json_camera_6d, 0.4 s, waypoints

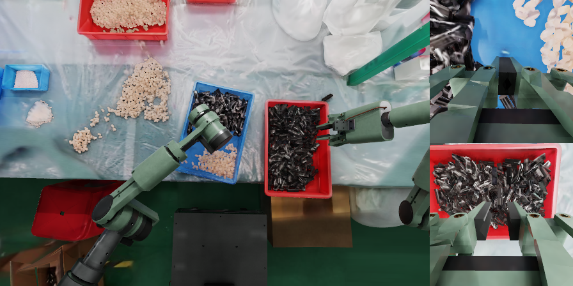R 350 -33 669, -29 11 95, 4 -99 13, 21. L 2 -24 821, 12 14 98, -24 96 -10, 0. Camera 834, 0 -12 -99
{"right": {"position": [0.350, -0.033, 0.669], "rotation": [-0.956, -0.076, -0.283, 0.041, -0.991, 0.127], "gripper": 0.021}, "left": {"position": [0.002, -0.024, 0.821], "rotation": [0.963, 0.225, -0.148, -0.241, 0.965, -0.104], "gripper": 0.000}}

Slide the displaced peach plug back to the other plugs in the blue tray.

{"right": {"position": [0.348, -0.032, 0.671], "rotation": [-0.955, -0.077, -0.286, 0.041, -0.991, 0.129], "gripper": 0.020}, "left": {"position": [-0.001, -0.016, 0.821], "rotation": [0.966, 0.213, -0.146, -0.230, 0.967, -0.114], "gripper": 0.000}}
